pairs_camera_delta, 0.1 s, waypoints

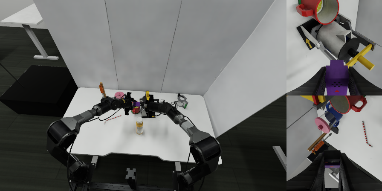R 3 63 854, -60 -6 80, -8 100 1, 19. L -61 55 868, 50 6 87, 11 -99 0, 27. Camera 938, 3 -63 -77

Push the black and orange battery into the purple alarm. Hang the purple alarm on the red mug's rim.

R: position x=-9 y=+0 z=+0 rotation rx=-0.3 ry=-0.6 rz=+0.1 grip=-16 | L: position x=+4 y=+2 z=-2 rotation rx=+0.1 ry=+0.5 rz=+0.2 grip=-15
